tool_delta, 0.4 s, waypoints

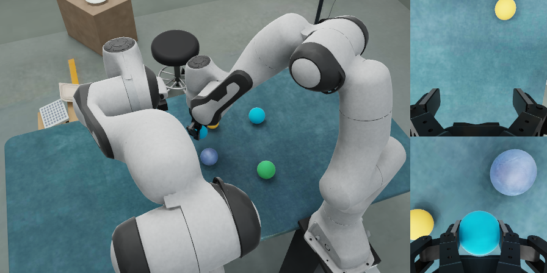R -21 1099 896, 0 100 0, -55 0 -84, 41. L -183 871 690, 2 100 1, 34 0 -94, 85. Camera 1180, 0 78 62, 100 0 0

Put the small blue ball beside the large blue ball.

R598393483500501508460
